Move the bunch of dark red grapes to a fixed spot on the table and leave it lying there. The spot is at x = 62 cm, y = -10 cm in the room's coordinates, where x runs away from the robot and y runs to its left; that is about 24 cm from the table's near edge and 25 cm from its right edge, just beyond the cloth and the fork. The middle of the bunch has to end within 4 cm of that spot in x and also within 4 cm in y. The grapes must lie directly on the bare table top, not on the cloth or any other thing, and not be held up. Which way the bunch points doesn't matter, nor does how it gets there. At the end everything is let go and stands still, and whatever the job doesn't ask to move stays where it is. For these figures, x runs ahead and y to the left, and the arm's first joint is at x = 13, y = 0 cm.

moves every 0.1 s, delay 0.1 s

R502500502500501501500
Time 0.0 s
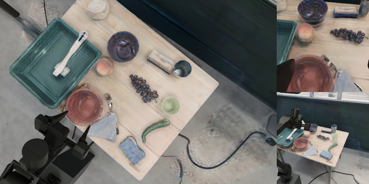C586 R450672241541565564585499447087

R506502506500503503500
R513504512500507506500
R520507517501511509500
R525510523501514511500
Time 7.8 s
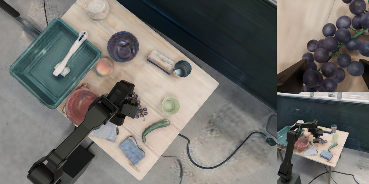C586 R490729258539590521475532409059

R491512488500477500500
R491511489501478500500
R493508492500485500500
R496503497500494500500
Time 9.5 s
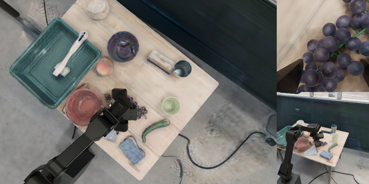C586 R486735254530590532502533406068

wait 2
R499496498500500500510
R497492497500500500510
R496489496500500500512
R495487495500500500506
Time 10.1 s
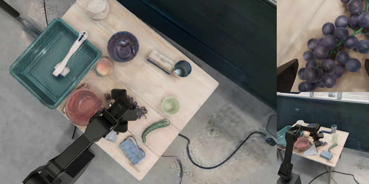C586 R486732253530590532502533406081

R495487495
R495487495
R496487496
R496487496
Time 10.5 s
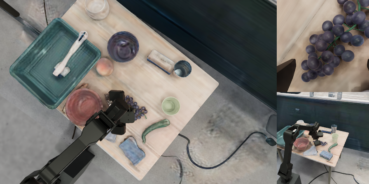C586 R484727251530590532502533406085

R497486497
R497486497
R497486497
R497485497
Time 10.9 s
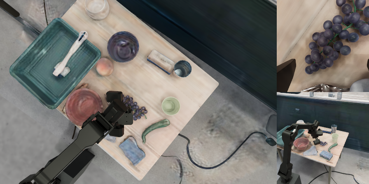C586 R483722250530590532502533406085

R498485498
R498485498
R499492499
R499497499
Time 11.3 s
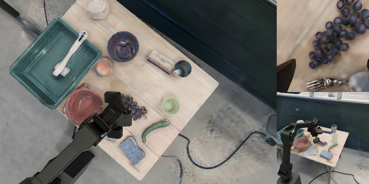C586 R482717249530590532502533406085

hold
hold
hold
hold
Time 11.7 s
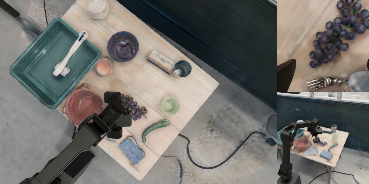C586 R482716249530590532502533406085

hold
hold
hold
hold
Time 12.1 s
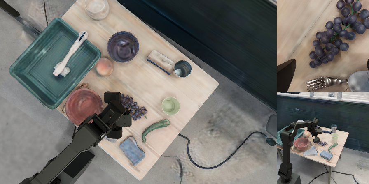C586 R482716249530590532502533406085

hold
hold
hold
hold
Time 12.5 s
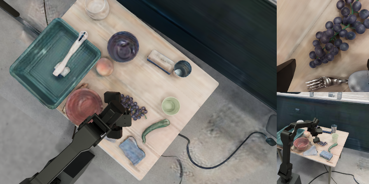C586 R482717249530590532502533406085

done
